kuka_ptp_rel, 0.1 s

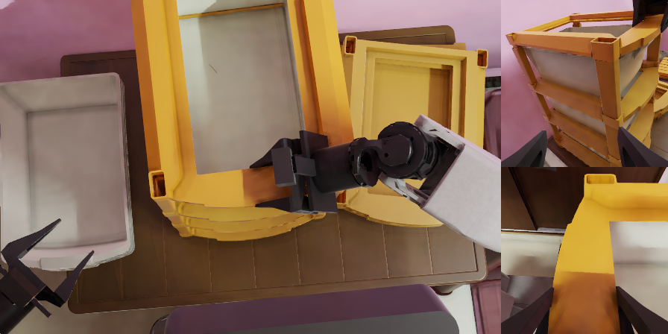R joints -12 -51 40 130 -22 -34 45, 334 1 482, -2 83 -55, 100 3 1, 49. L joints -42 1 31 -130 10 -5 71, 284 263 461, 67 -73 -14, -74 -65 -18, 59. Camera 163 32 1482, 19 -2 -98, -9 -100 0

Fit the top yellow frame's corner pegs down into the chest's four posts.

R: PTP_REL {A1 -0.11, A2 0.09, A3 0.11, A4 -0.22, A5 -0.36, A6 -0.40, A7 0.17}
R: GRIP(5.6)
L: GRIP(59.6)
